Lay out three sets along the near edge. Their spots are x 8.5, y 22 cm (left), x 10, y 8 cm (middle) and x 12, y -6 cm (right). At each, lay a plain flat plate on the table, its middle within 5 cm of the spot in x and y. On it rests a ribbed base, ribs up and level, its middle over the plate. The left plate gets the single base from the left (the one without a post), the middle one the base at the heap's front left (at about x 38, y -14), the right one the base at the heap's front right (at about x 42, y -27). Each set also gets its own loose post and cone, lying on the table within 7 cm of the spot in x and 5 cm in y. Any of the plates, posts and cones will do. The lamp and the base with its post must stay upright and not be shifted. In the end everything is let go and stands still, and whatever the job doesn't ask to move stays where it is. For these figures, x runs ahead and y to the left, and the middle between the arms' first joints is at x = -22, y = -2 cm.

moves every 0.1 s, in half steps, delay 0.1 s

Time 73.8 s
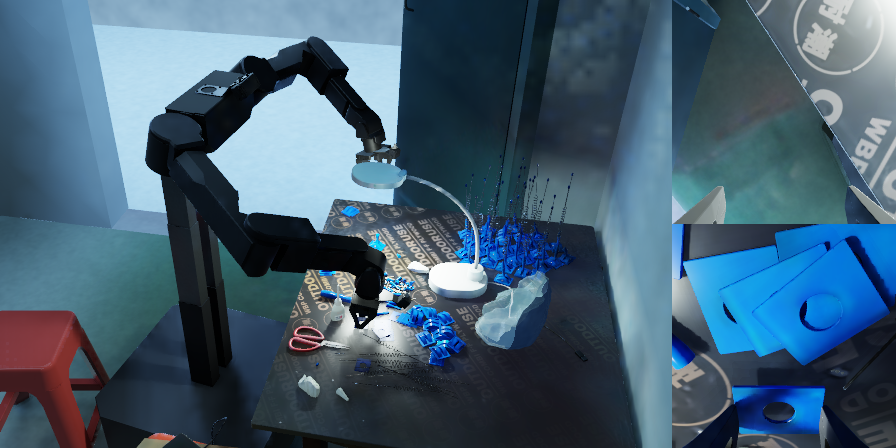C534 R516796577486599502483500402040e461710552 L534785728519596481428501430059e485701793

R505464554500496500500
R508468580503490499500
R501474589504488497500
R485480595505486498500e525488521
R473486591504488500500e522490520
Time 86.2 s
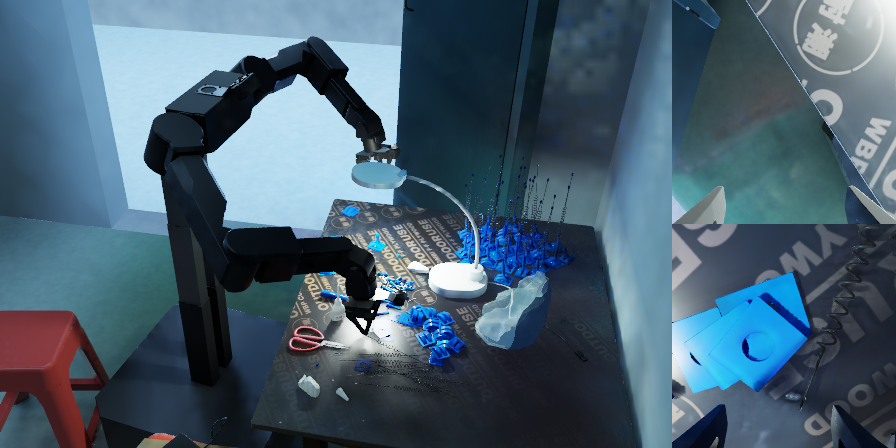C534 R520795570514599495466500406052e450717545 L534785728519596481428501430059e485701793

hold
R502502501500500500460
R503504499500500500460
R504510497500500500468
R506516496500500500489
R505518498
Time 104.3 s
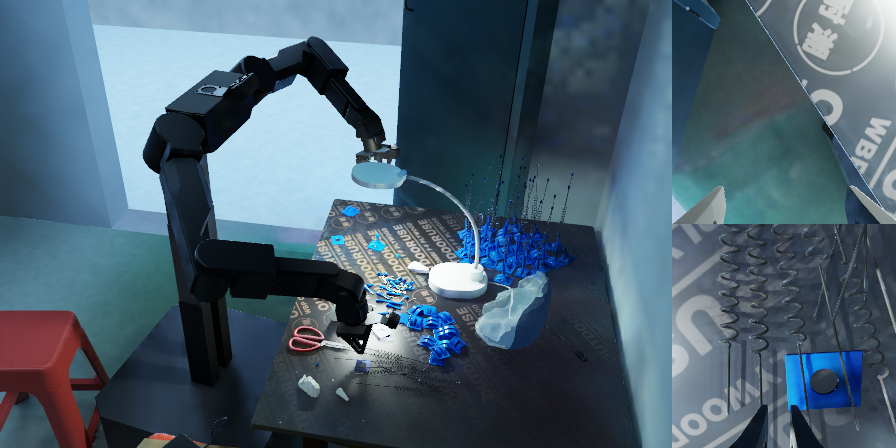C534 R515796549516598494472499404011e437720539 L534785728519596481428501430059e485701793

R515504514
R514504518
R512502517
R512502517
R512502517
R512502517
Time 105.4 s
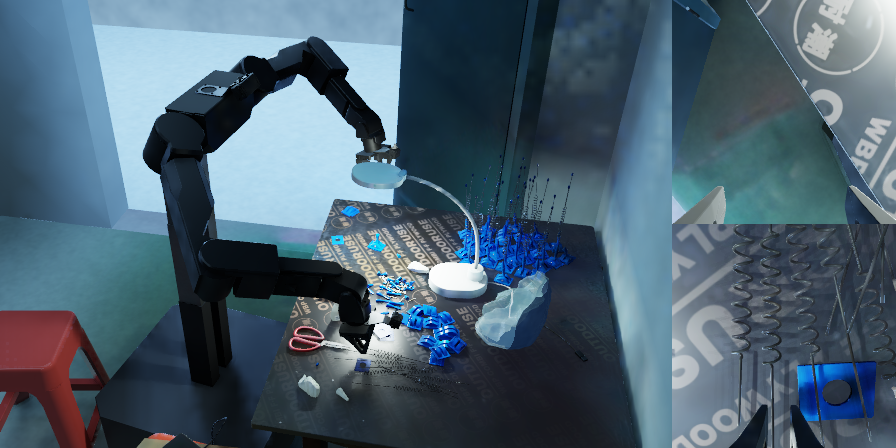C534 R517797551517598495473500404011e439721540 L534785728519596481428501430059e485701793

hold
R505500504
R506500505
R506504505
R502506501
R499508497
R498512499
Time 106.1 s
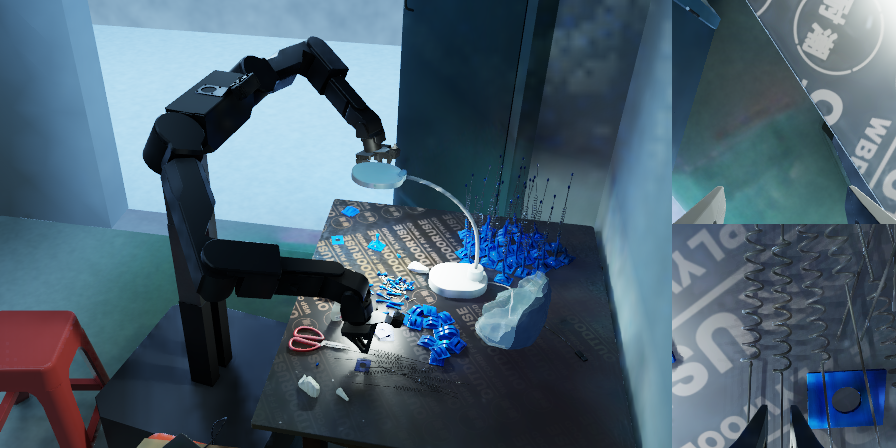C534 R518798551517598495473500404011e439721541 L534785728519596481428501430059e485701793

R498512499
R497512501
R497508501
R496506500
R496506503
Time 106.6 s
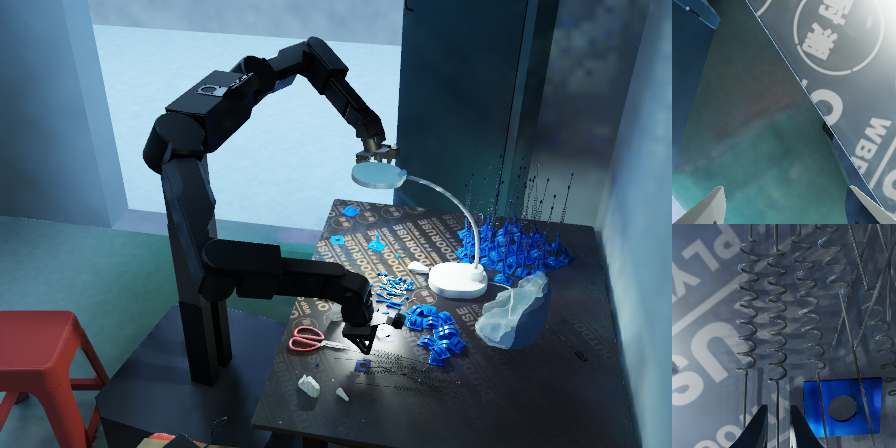C534 R519798551518598494473500404011e440721541 L534785728519596481428501430059e485701793

R496506503
R496506503
R496506500
R497506501
R496506500
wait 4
R500502500
R500506500
R500506500
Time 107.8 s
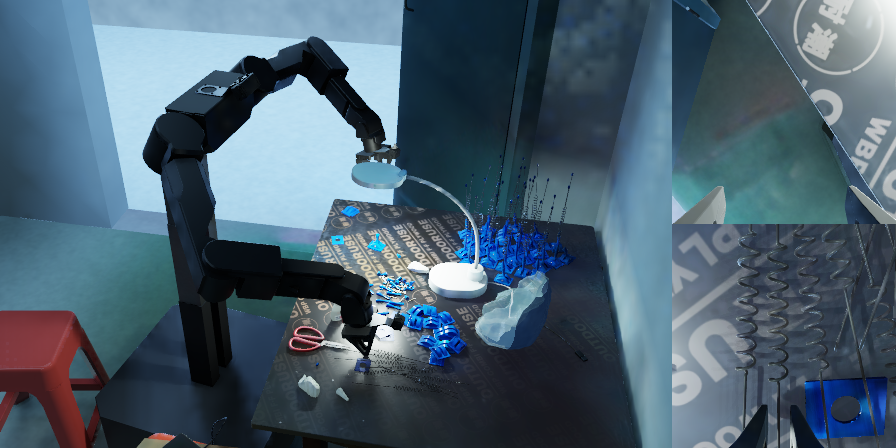C534 R518799551518598495473500404011e440722541 L534785728519596481428501430059e485701793

hold
hold
hold
hold
R500500500500500500489
R500500500500500500489
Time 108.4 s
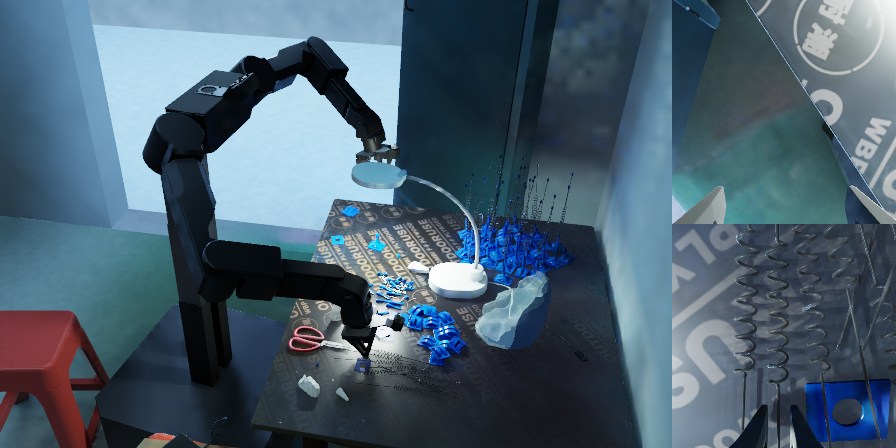C534 R518800551517598495473500404001e440722541 L534785728519596481428501430059e485701793

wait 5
R500496500
R500494500
R502488501
R502480501
R500476500
R500472500
R504474497
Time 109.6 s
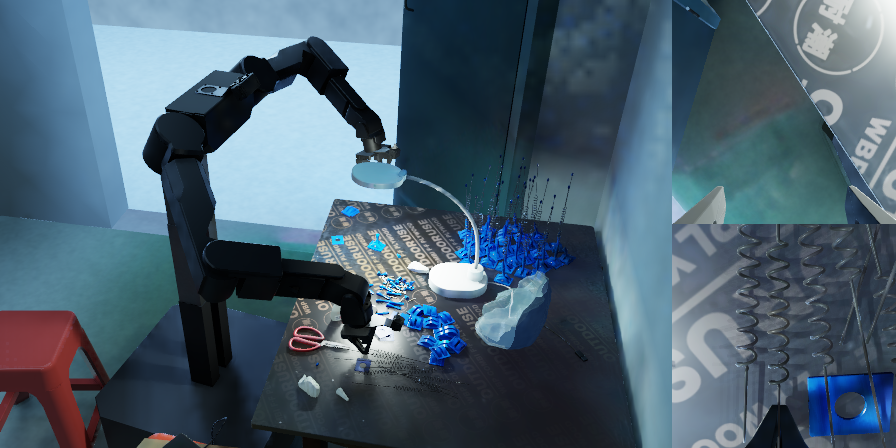C534 R517799552516599495473500404001e440722541 L534785728519596481428501430059e485701793

R506478496
R502486496
R502488496
R502486496
R502486496
R500488496
R497492492
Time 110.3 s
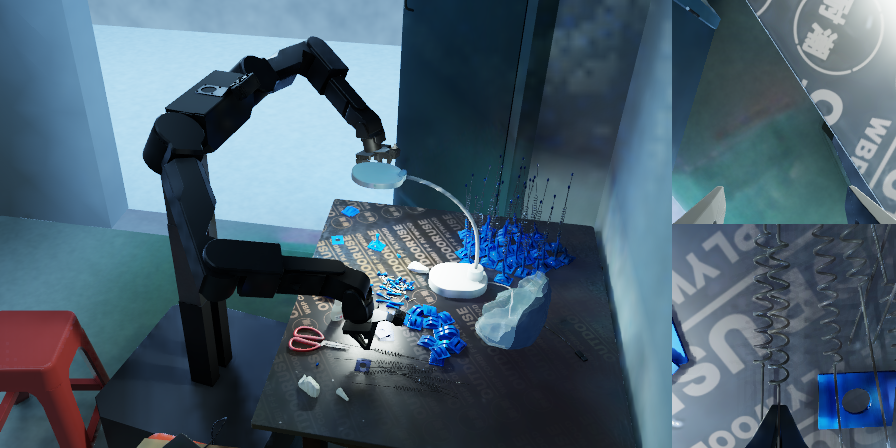C534 R519797553517598495474500403001e440721541 L534785728519596481428501430059e485701793

R497496492
R498498495
hold
hold
R503498490500486500500
R507498481500470500500
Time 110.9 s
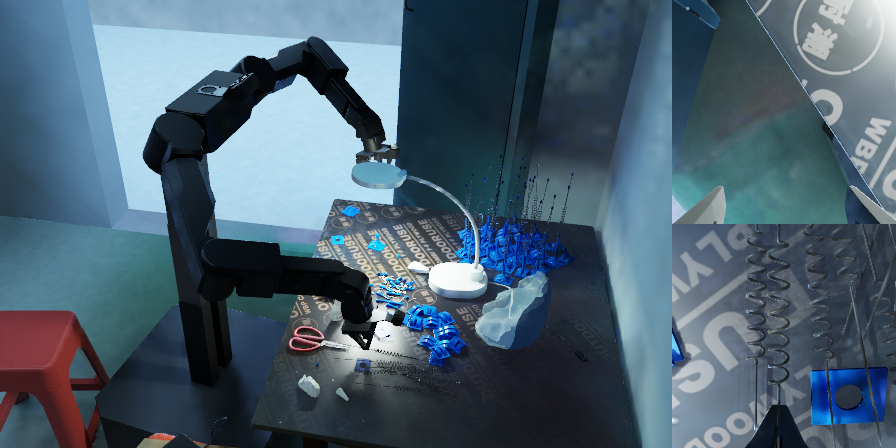C534 R518796554518598498480502402001e440720540 L534785728519596481428501430059e485701793

R507498463497472501500
R502504450496476503500
R500506451496474503500
R502506454495474502500
R503504457496476500500
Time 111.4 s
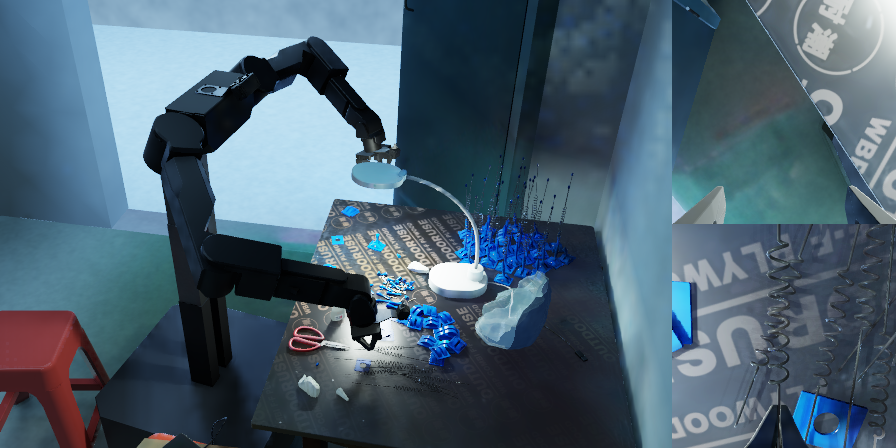C534 R521795548518598504512501401001e440716540 L534785728519596481428501430059e485701793

R503504462497480501500
R502506468496486503500
R505510476496486503500
R505512480499484502500
R508512488499492502500
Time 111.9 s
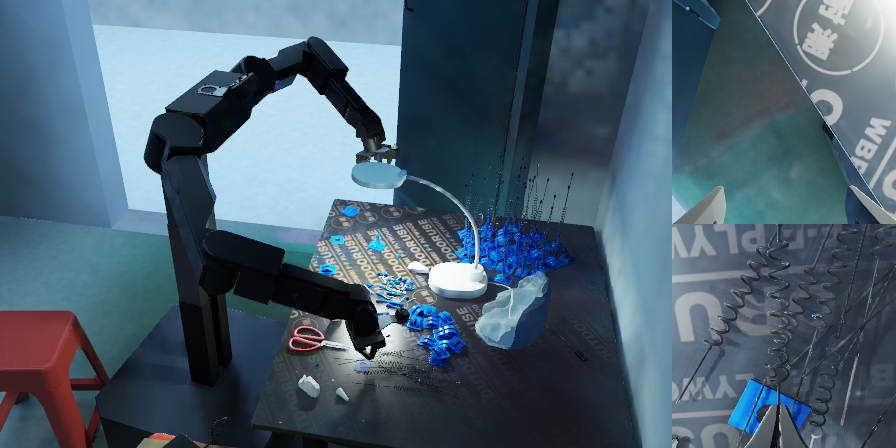C534 R520795541517598506529501404001e441714540 L534785728519596481428501430059e485701793

R510514498
R508518511
R508518511
R505516512
R504514511
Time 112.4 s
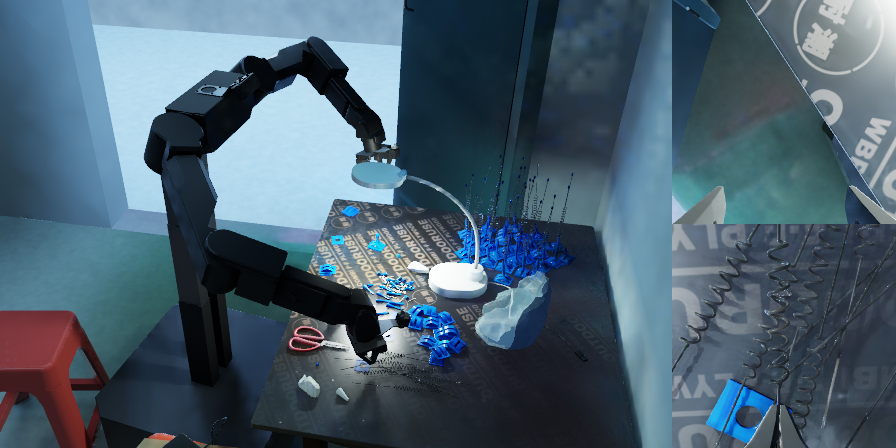C534 R521795539518598506529500404001e442714540 L534785728519596481428501430059e485701793

R504512511
R504512511
R504514511
R505508509
R502504505
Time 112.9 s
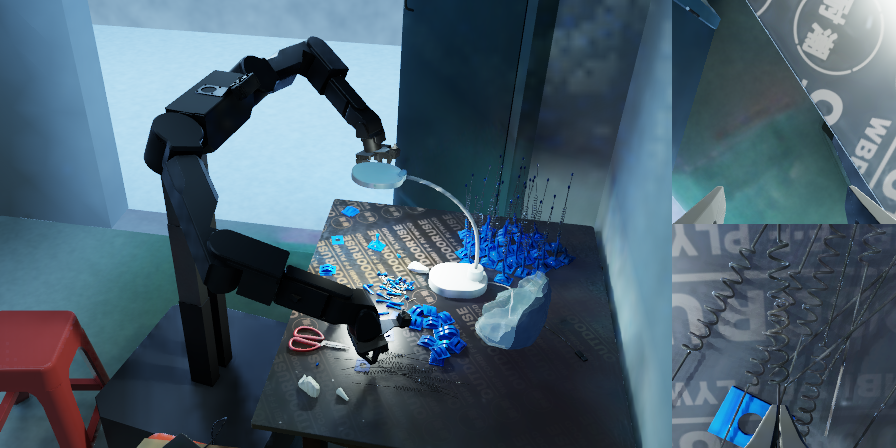C534 R522796541517598506529500404001e443715541 L534785728519596481428501430059e485701793

hold
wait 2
R500506500
R500508500
R500506500
R499506502
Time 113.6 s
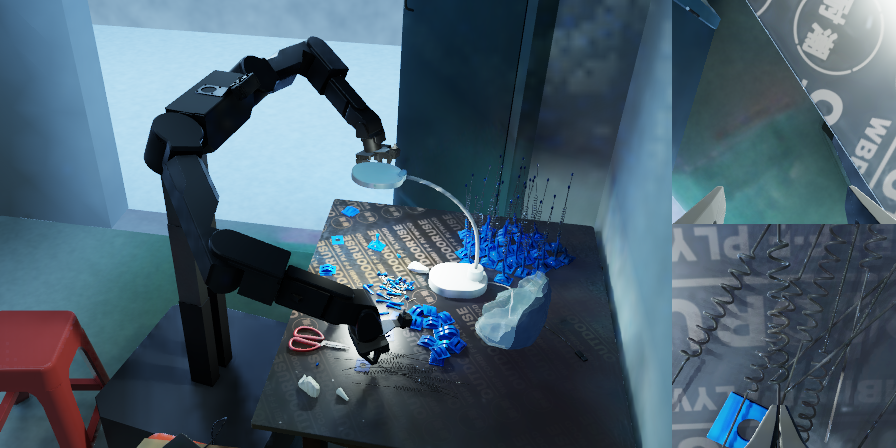C534 R522796540518598505529500404001e444715541 L534785728519596481428501430059e485701793

R499504502
R498504504
R498504504
R498504504
R498504504
R498504504
hold
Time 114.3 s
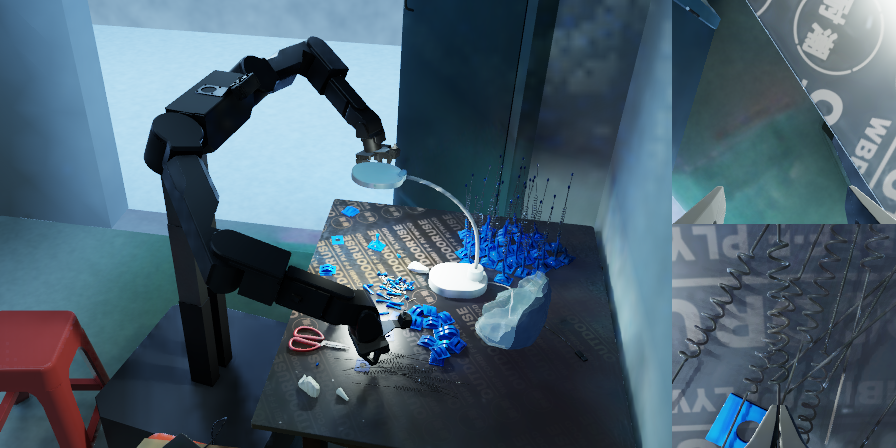C534 R522797540517598505529500404001e444715541 L534785728519596481428501430059e485701793

hold
R499500502500498500514
R499500502500498500509
R500498500500500500505
R500496500
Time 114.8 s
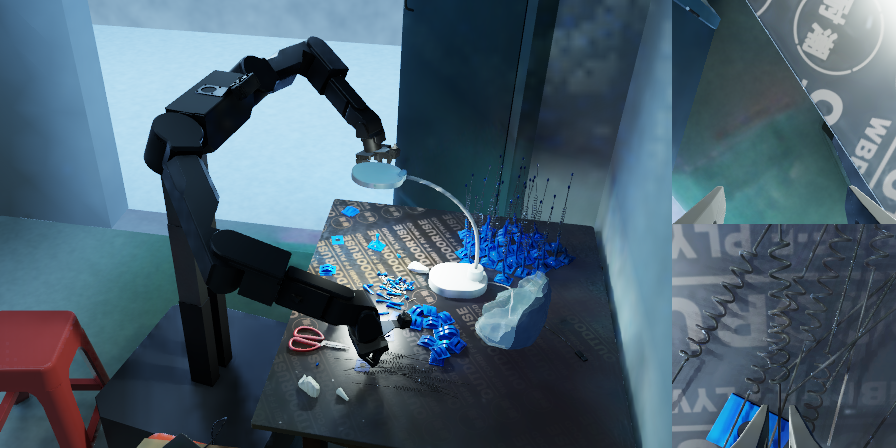C534 R522797540517598505530500405009e444715541 L534785728519596481428501430059e485701793

R500490500
R501484498
R501468498
R501456498
R504462500
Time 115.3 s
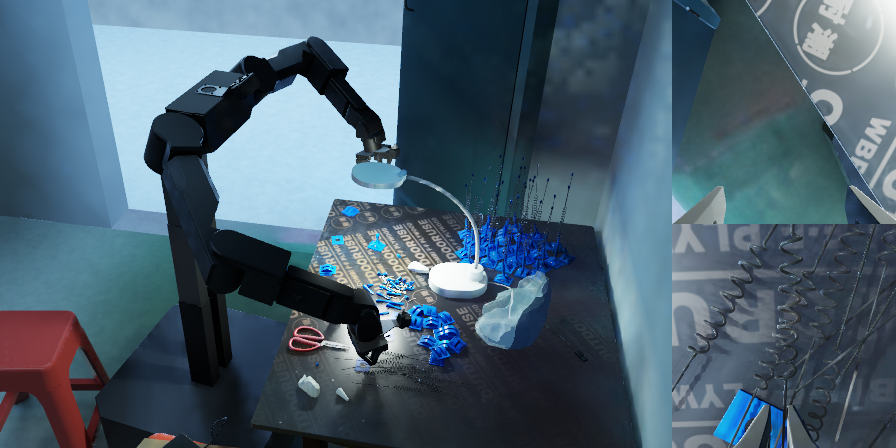C534 R521796543514599506531501405008e444715541 L534785728519596481428501430059e485701793

R504470488
R497482483
R497484483
R497484483
R498486486
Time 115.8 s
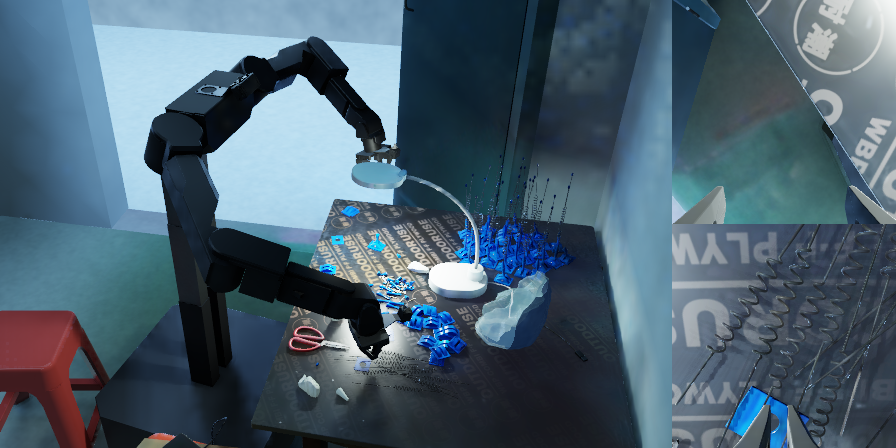C534 R521794542516599505531500405008e444714541 L534785728519596481428501430059e485701793

R501490494
R504494502
R504496502
R502496501
R502498501
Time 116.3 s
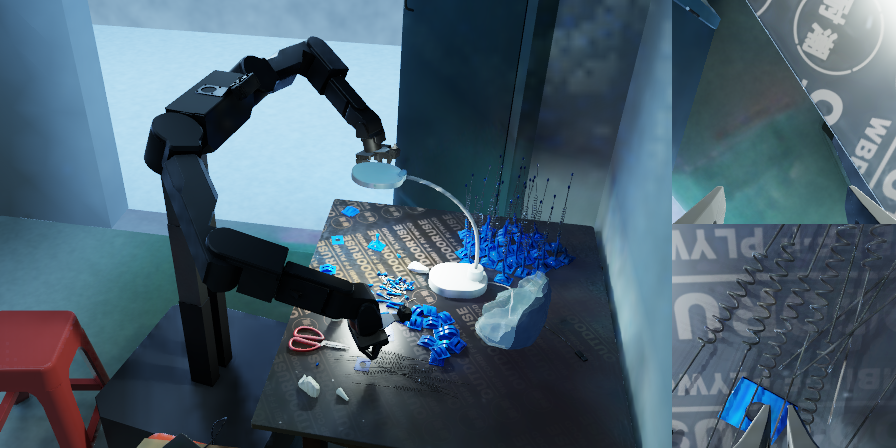C534 R521793541516598506530500405008e443713540 L534785728519596481428501430059e485701793

hold
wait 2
R499506511500514500492
R497510523500528500492
R490514542502528501500
R486524547504526502500
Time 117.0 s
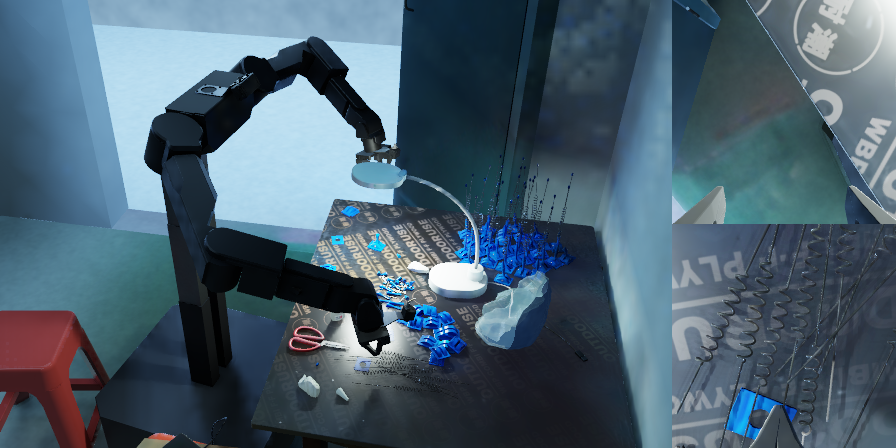C534 R523791543519598501511498401000e442713540 L534785728519596481428501430059e485701793

R485522535503512504500
R487516527501512503500
R492512521500520500500
R489518530504514502500
R489520523503506504500
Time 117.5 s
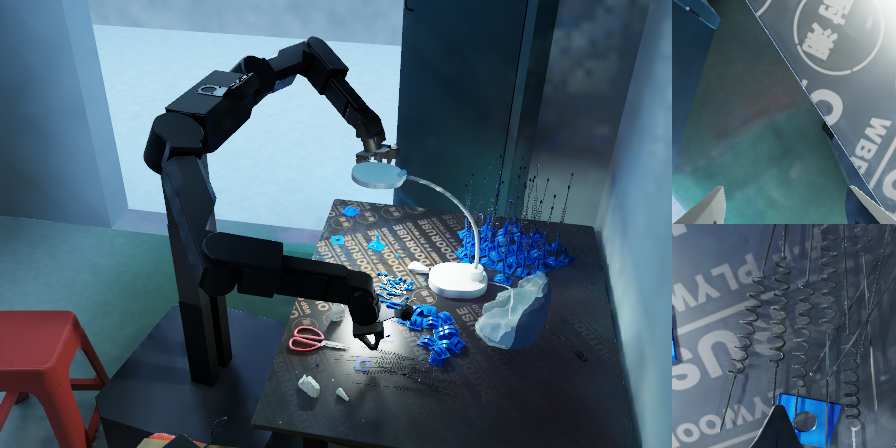C534 R522793548519598498494499400000e441716540 L534785728519596481428501430059e485701793

R493518519501506503500
R496520518502508501500
R496520522
R494524517
R498522513
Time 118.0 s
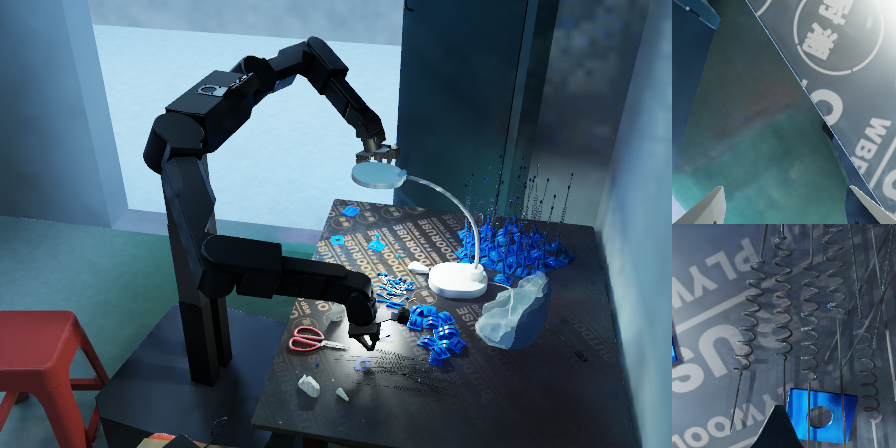C534 R521795549519598497489500401000e440718540 L534785728519596481428501430059e485701793

R496520509
R497518510
R499514511
R499514511
R499514511
R499514511
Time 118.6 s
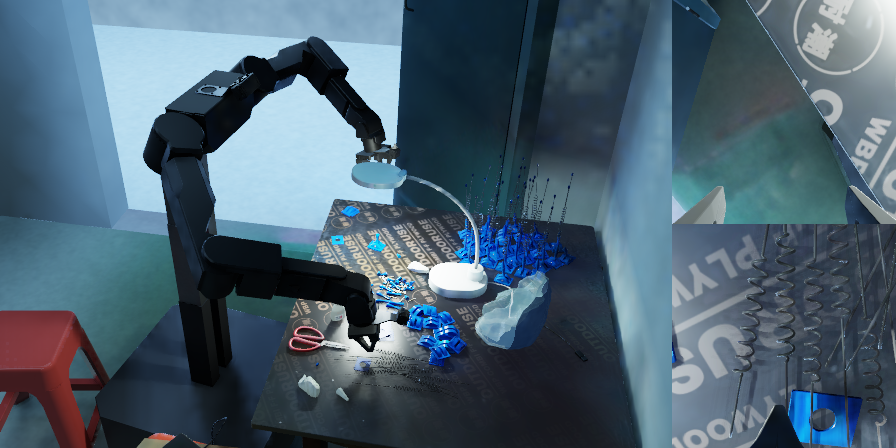C534 R520796549518598498489500401000e440718540 L534785728519596481428501430059e485701793

R499512511
R501508507
hold
hold
hold
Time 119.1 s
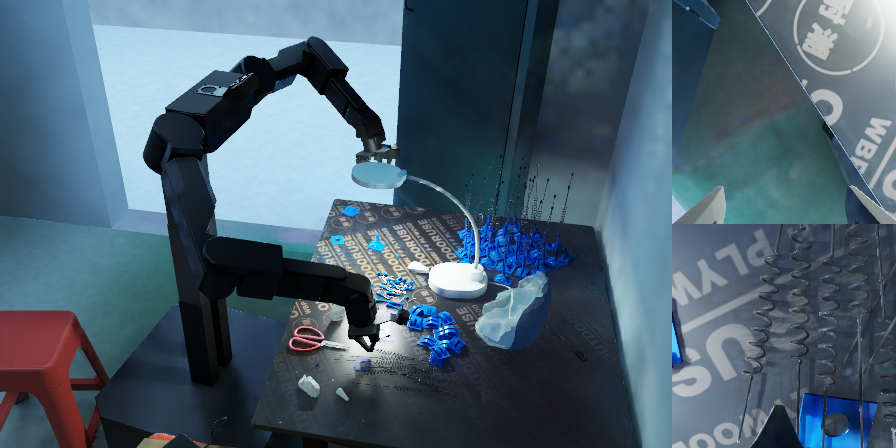C534 R520797551518598498489500401000e441719541 L534785728519596481428501430059e485701793

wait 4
R498506499
R500510500
R498512499
R499508497
R500504491
R499500488
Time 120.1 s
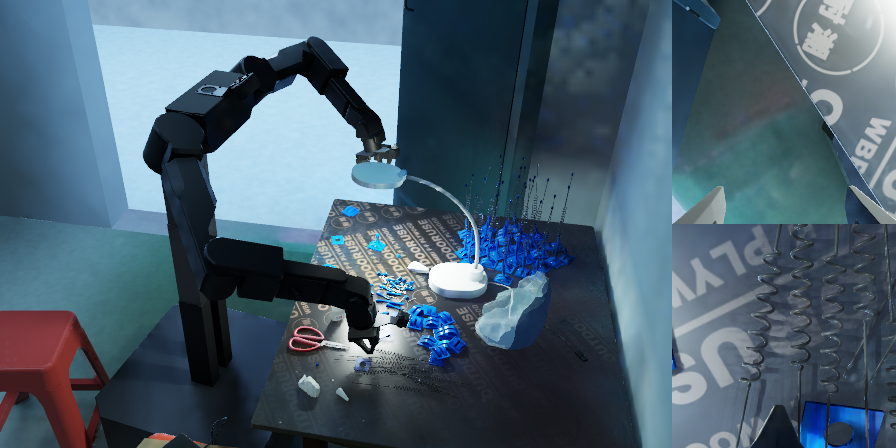C534 R520799550518598499490501401000e441720541 L534785728519596481428501430059e485701793

R499500484
R497498483
R497498479
R495496478
R496496480
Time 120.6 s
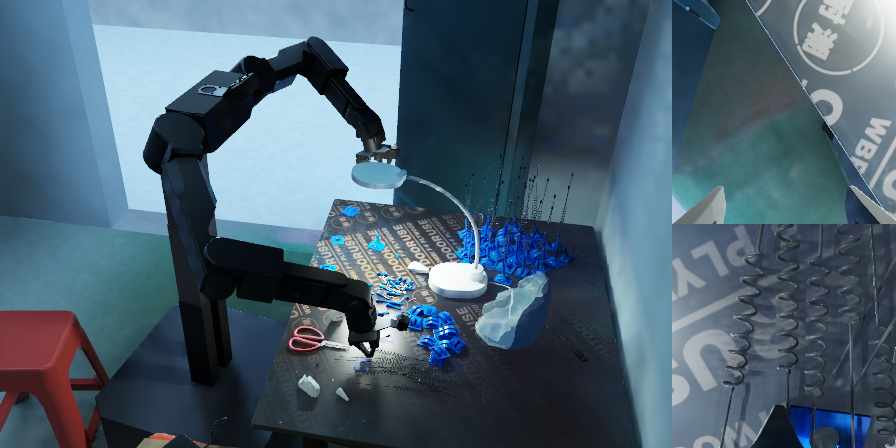C534 R520800548518598499490501400000e441720541 L534785728519596481428501430059e485701793

R496494485
R497494487
R497494487
R497494487
R497494487
R499496493
R498498495
R498498495
R498498495
R498498495
R498500495
R498500495
R497500496
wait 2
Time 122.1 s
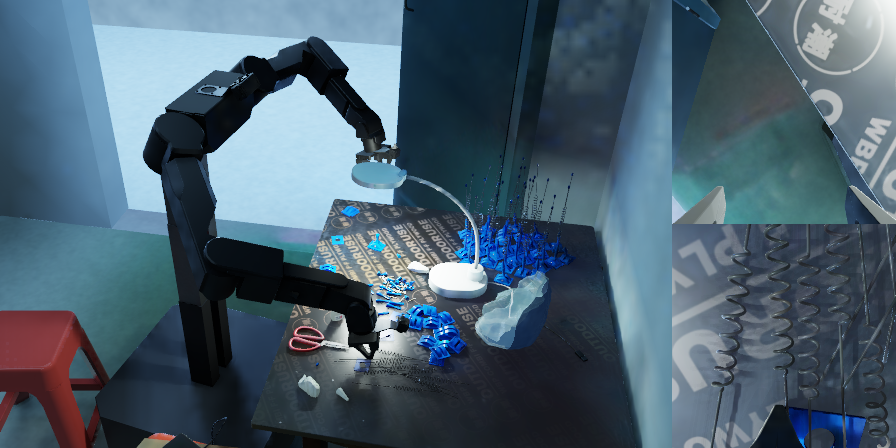C534 R520800547518598499490501401000e441720541 L534785728519596481428501430059e485701793

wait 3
R500494504
R501488507
R501468512
R503448517
R511456519
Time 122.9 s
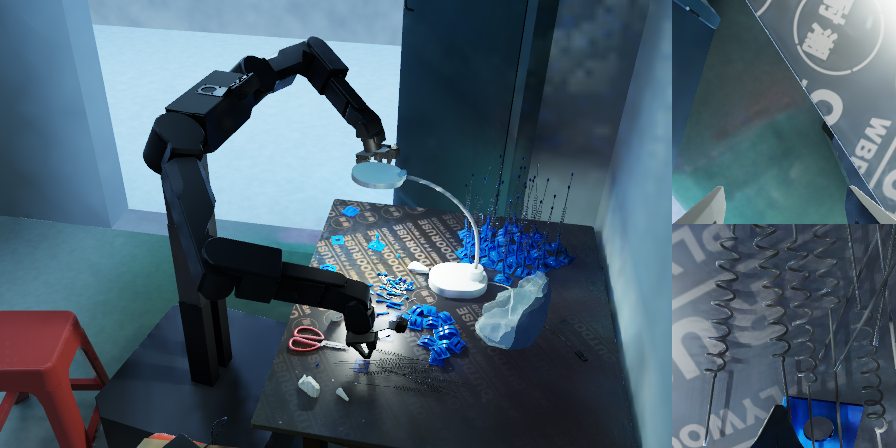C534 R518796547515599498488499401000e440719540 L534785728519596481428501430059e485701793

R511476514
R505494513
R504496511
R504496511
R504496511
R503496508
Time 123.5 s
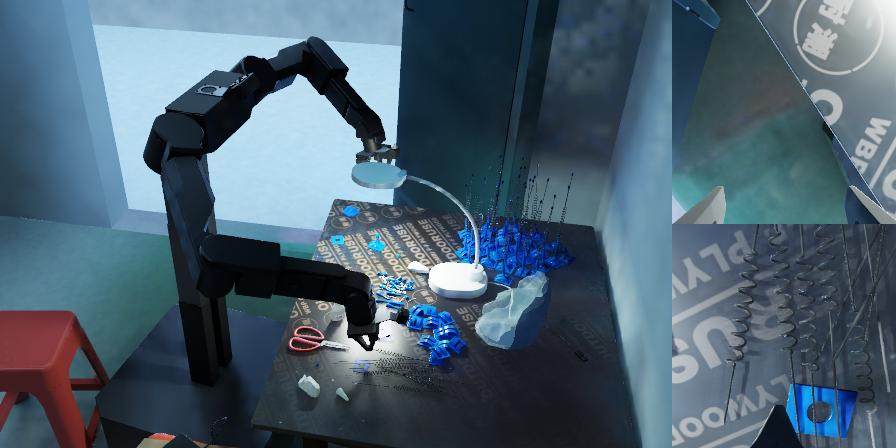C534 R520794548517598498489500401000e439717540 L534785728519596481428501430059e485701793

R502498505
R503498504
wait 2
R516492526497514492540
R531484551496526485540
R527486558500508487540
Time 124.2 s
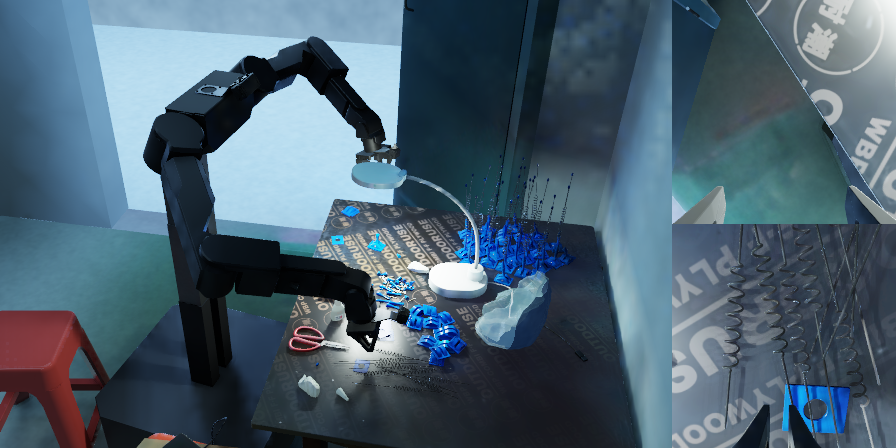C534 R522790548522597492475498403029e440718540 L534785728519596481428501430059e485701793

R532498576502506487523
R536504571496520485510
R531502564498508490500
R533502574499506488500
R536500562495520484500
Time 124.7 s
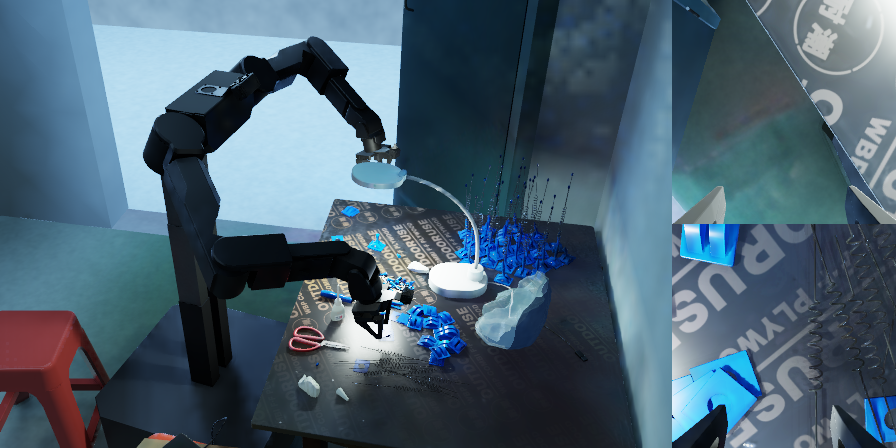C534 R529788559532594485461499408051e446723545 L534785728519596481428501430059e485701793

R526506564498510490500
R532506576498508490500
R536502562492522485500
R531506560496510489500e536540544
R532512571497508492500e541544553
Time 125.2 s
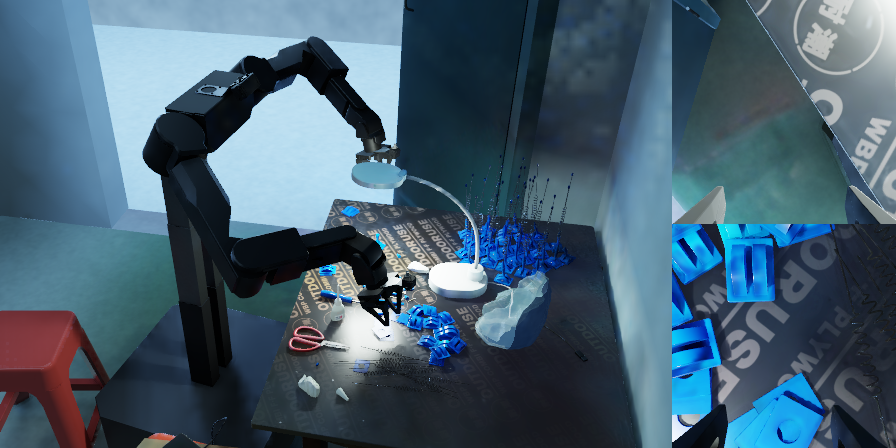C534 R537788573540588476448500415051e455730553 L534785728519596481428501430059e485701793

R532510558491524487500
R529510554495514491500
R530514566496510494500
R527512540491522491500
R525518539492520494500
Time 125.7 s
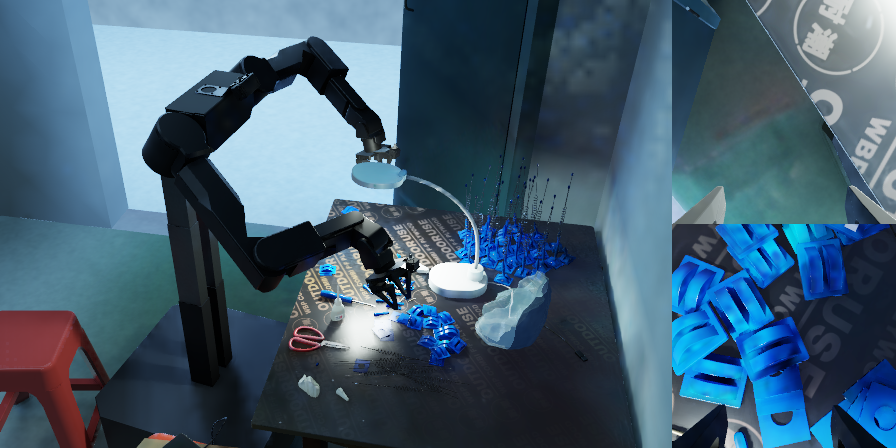C534 R543788582542582461432500426051e464737566 L534785728519596481428501430059e485701793

R522520551494512495500
R518518536494512495500
R513518524495512497500
R512516521496510498500
R510514521496508498500e508526542
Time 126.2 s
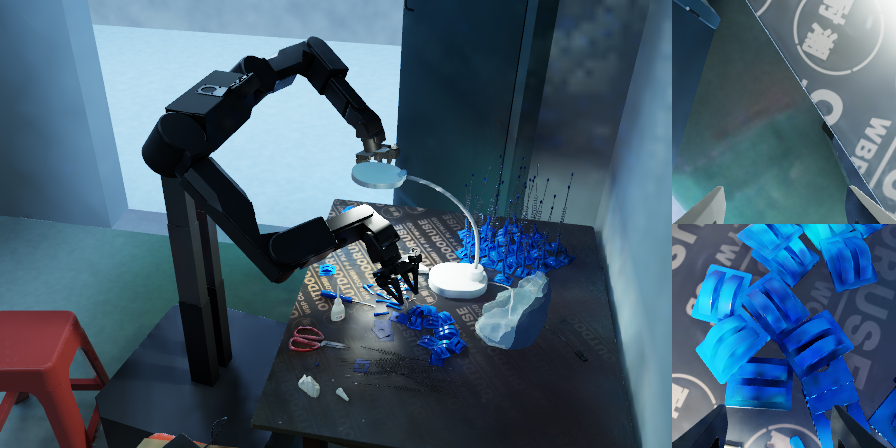C534 R547790591543577454426501433051e470743578 L534785728519596481428501430059e485701793

R506512519496508498500e506526538
R502522523501506503500
R505518513
R505516503
R503516499
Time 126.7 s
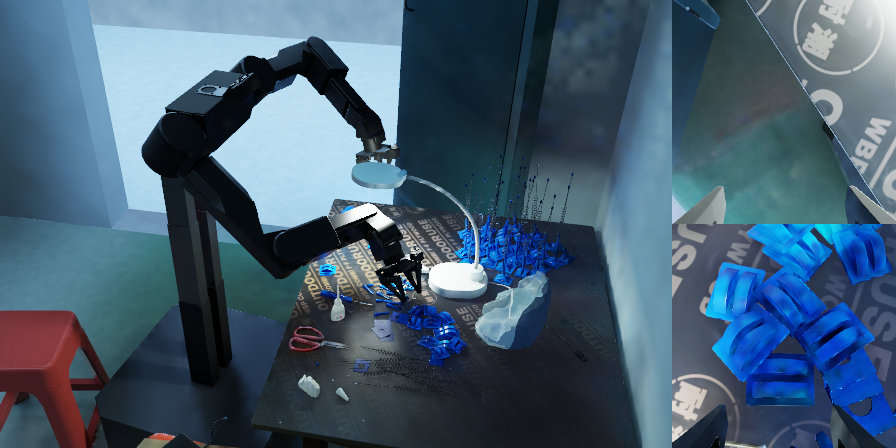C534 R549792592542576451424501436051e471746583 L534785728519596481428501430059e485701793

R498516504e497518516
R500510509e497514514
R497512514
R499508511
R502506510
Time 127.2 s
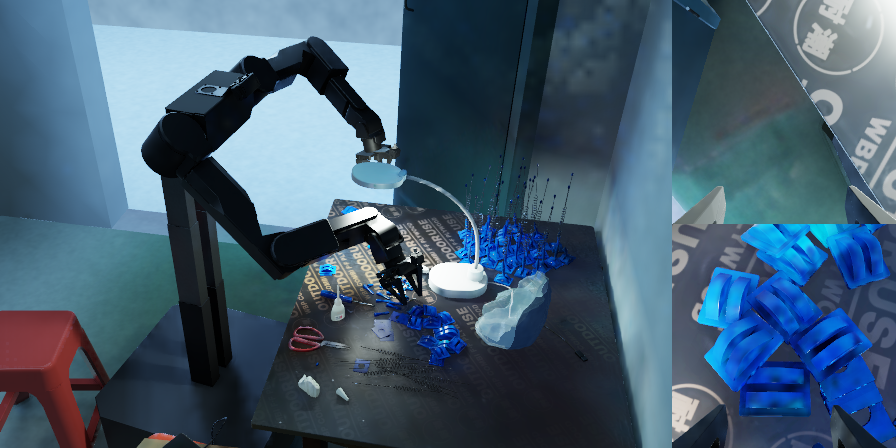C534 R549793592542576450423500436051e470748584 L534785728519596481428501430059e485701793

R500506509
R499504506
R497504501
hold
hold
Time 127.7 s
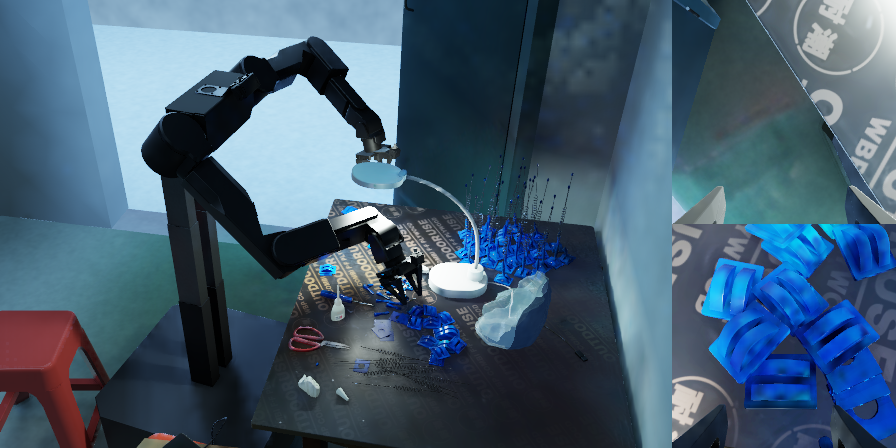C534 R549794593541576450423500436052e471749585 L534785728519596481428501430059e485701793

hold
R500504500
R498506499
R500510500
R504510497
R504508495
R503508495e492516512
R504508495e491518513
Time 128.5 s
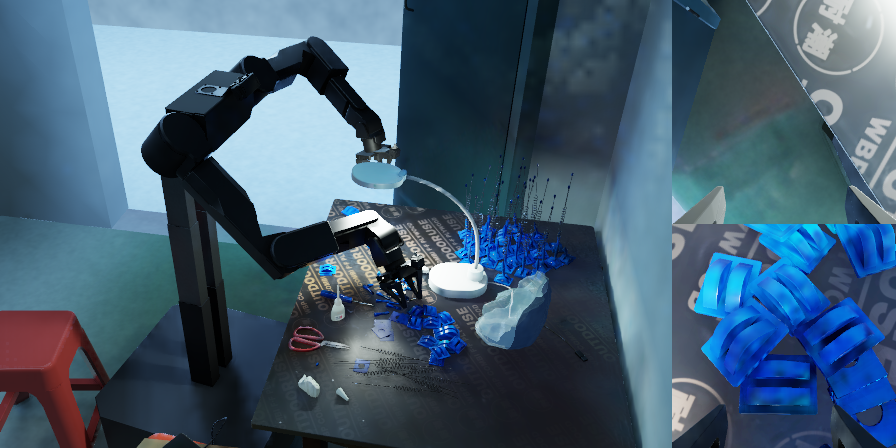C534 R550795591543575449424499435052e470750586 L534785728519596481428501430059e485701793

R499516502
R501508498
hold
hold
hold
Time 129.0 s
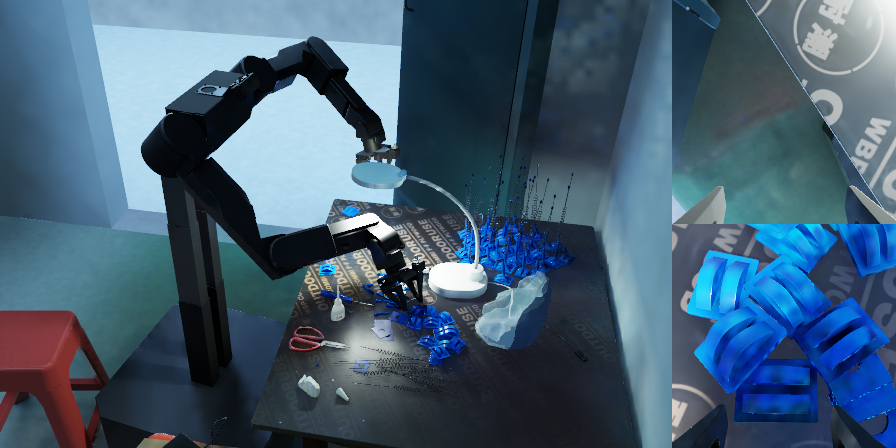C534 R550798591541576450423499436052e469752587 L534785728519596481428501430059e485701793

hold
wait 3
R503502499
R504504497
R504508497
R502510496
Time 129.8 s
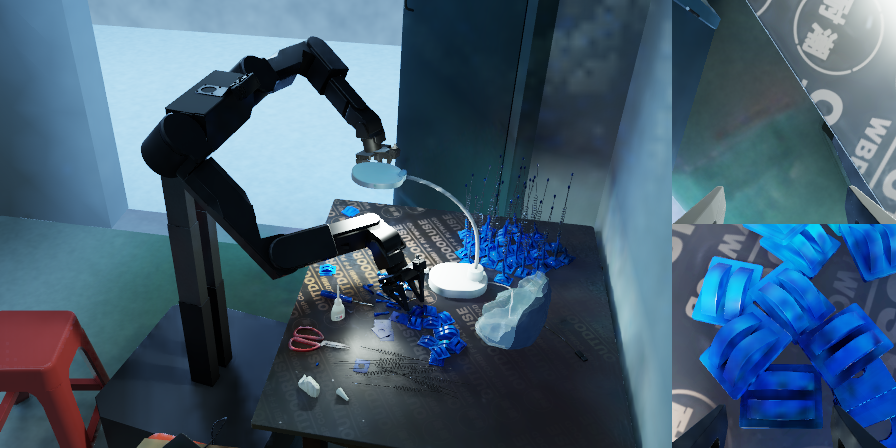C534 R551797591542576450424500436052e469753588 L534785728519596481428501430059e485701793

R498508499
R496508500
R496506500e495510506
R496506500
R494510504
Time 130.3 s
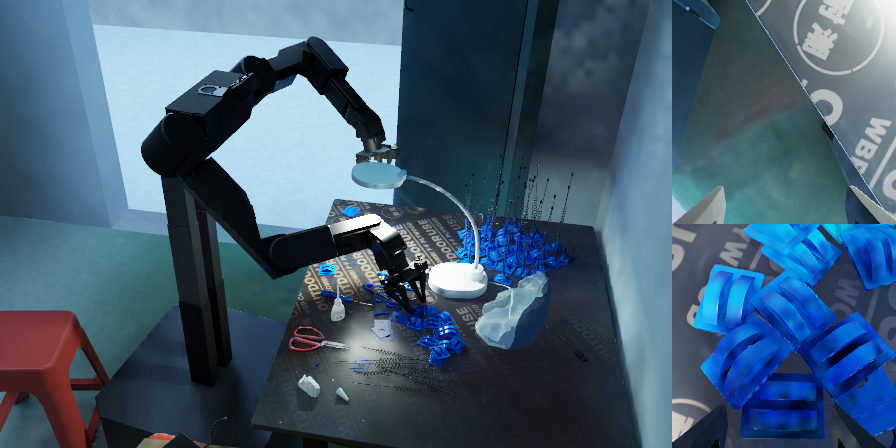C534 R551798590542576450423500436052e469753588 L534785728519596481428501430059e485701793

R497504501
hold
hold
R500504500
R498508499
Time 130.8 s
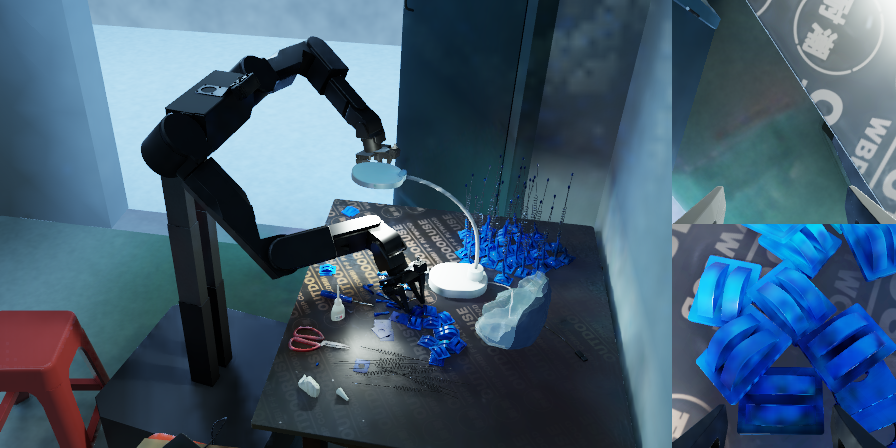C534 R551798591542576450423500436052e468754588 L534785728519596481428501430059e485701793

R498506499
hold
hold
hold
R501498498500502500484
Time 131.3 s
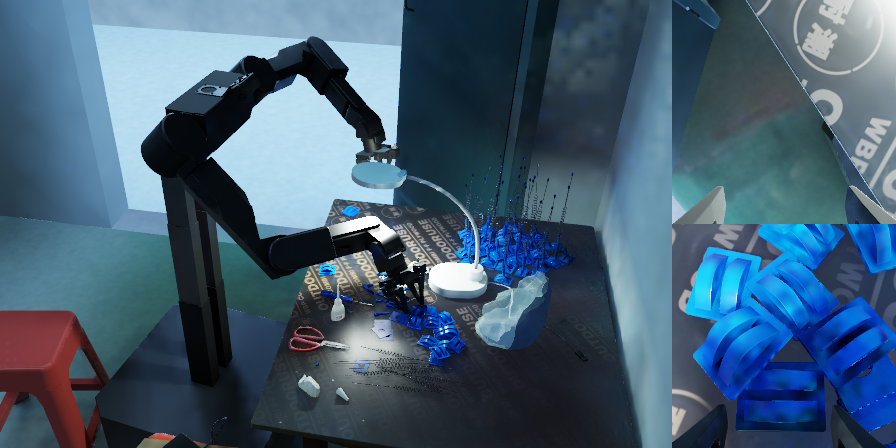C534 R551799591541576451423500436052e468754589 L534785728519596481428501430059e485701793

R501498498498502499484
R501498498499500497492
R499498497501500498493
R498500499500500500493
R499500497500500500494
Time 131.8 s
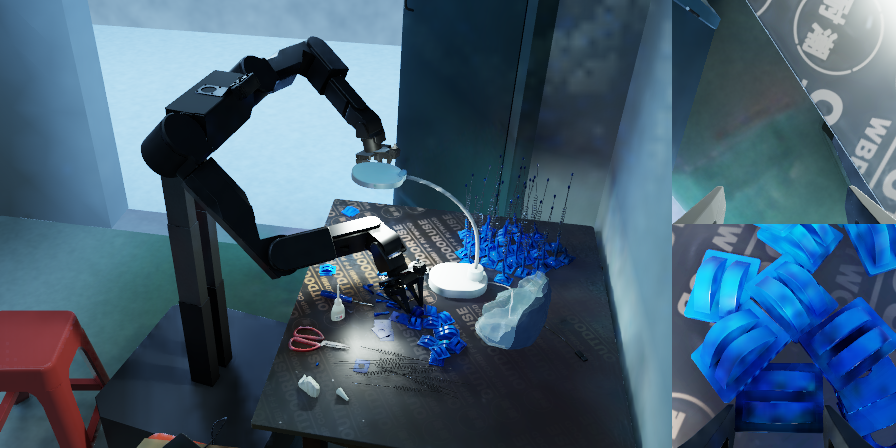C534 R551799591541576450423500436043e468755589 L534785728519596481428501430059e485701793

R499500497500500500504
R499498497500500500490
hold
R500500500500500500504
hold
R497496505
R496492509500498500500
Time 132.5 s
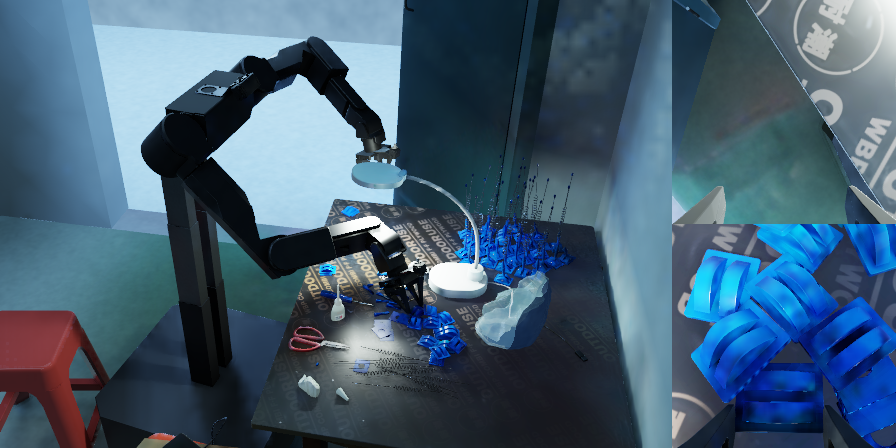C534 R551799591541577450423500437043e468754589 L534785728519596481428501430059e485701793

R498488513498490499500
R501486516496482498500
R502480505496474498500
R503478499496466498500
R502470496497462496500e471494446
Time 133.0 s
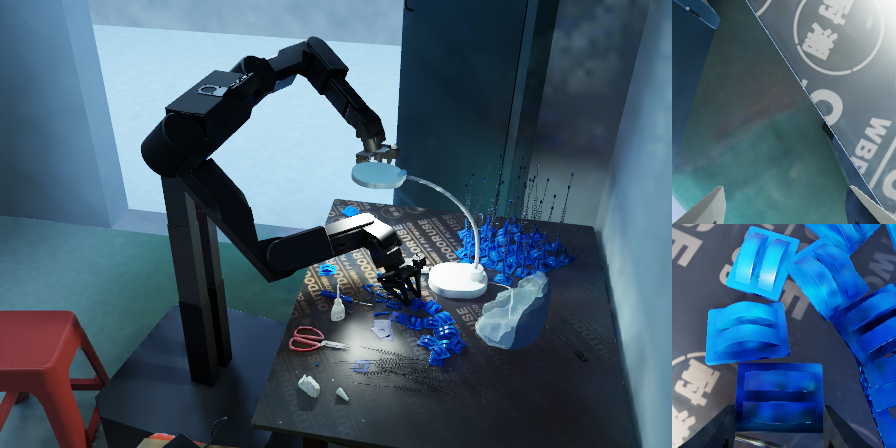C534 R551797596549577459436500423043e466754584 L534785728519596481428501430059e485701793

R498466499499462497500e469492445
R495464502499464497500
R488468501498464499500
R492480498498478499500
R495490496
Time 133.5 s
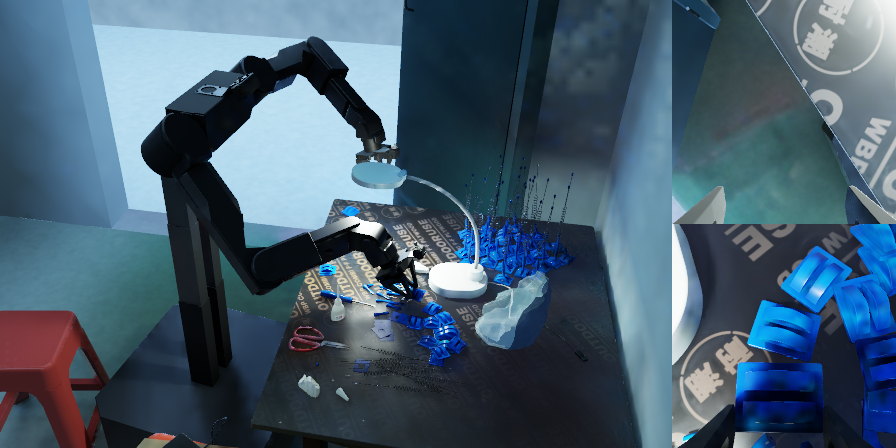C534 R549791597559577475462500408043e460752573 L534785728519596481428501430059e485701793

R501496503
R502496501
R502496501
R500496500
R502496501
R501496498
R502498496
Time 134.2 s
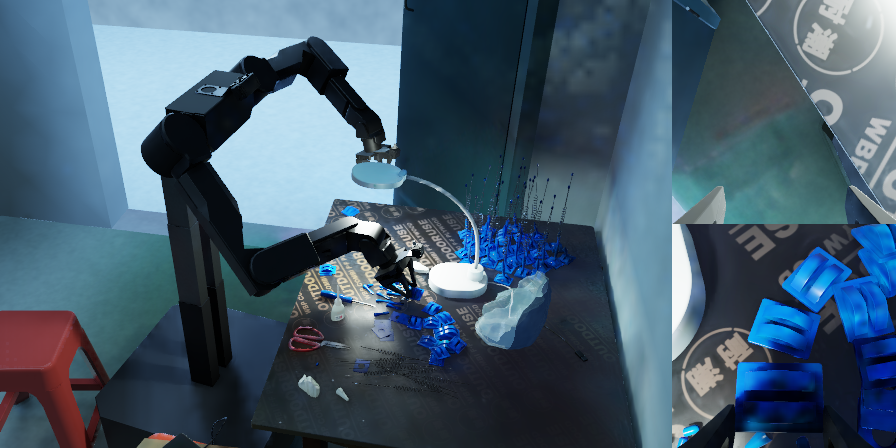C534 R549791598559577476462500407043e459751571 L534785728519596481428501430059e485701793

hold
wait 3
R481496520498496499500
R465490545500492500500
R461486566501486498500
R460488572501486498500
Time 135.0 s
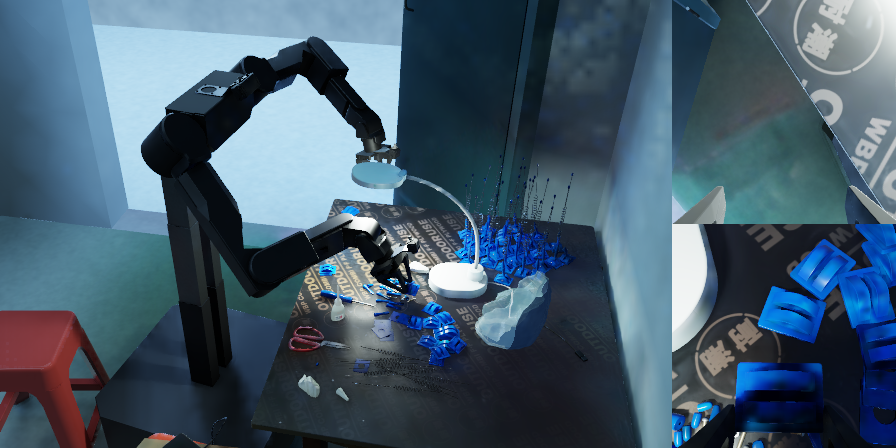C534 R545788604561576478466500406043e459751571 L534785728519596481428501430059e485701793

R455496569501486498500
R454502571501486498500
R450506569502486501500
R453504573502484501500
R456500572502486501500
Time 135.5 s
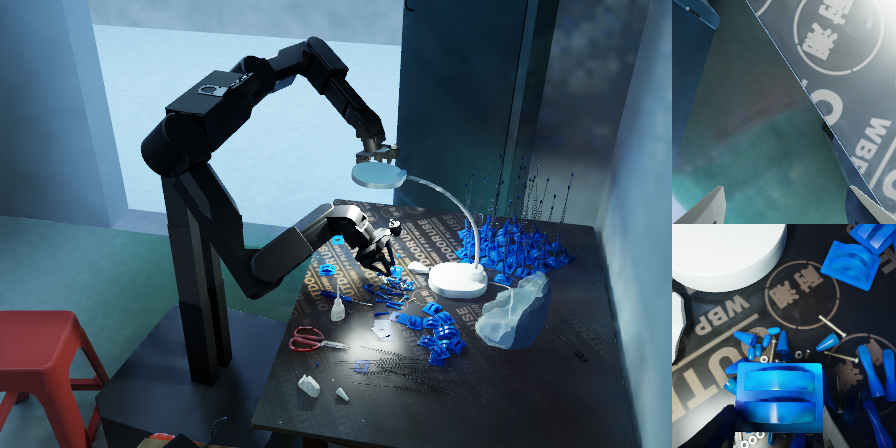C534 R535787617563576483475499403043e459752573 L534785728519596481428501430059e485701793

R453502577502486501500
R455502578503484499500e499526529
R455502587504484500500e498530535
R451506590506484501500
R454502589504482500500
